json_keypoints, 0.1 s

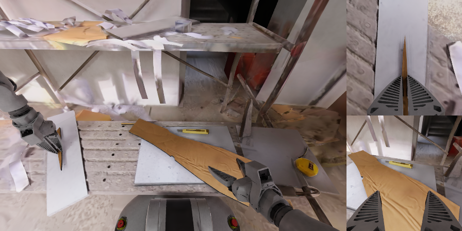R 313 -192 79, 79 21 -58, 26 -97 0, 119. L 413 568 35, -6 -4 -100, -56 83 0, 9. Base. Camera 50 23 630, 71 -1 -71, -1 -100 0
{"right": {"points": [217.8, -217.2, 148.3, 294.7, -124.8, 79.3, 330.6, -258.9, 79.2]}, "left": {"points": [420.6, 572.4, 154.7, 405.0, 579.9, 35.1, 421.2, 555.8, 35.0]}, "base": [0.0, 0.0, 0.000]}

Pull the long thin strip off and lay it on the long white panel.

{"right": {"points": [217.8, -217.1, 148.2, 294.7, -124.8, 79.2, 330.5, -258.8, 79.2]}, "left": {"points": [421.1, 573.0, 150.8, 406.8, 578.6, 31.1, 420.4, 558.3, 31.0]}, "base": [0.0, 0.0, -0.001]}
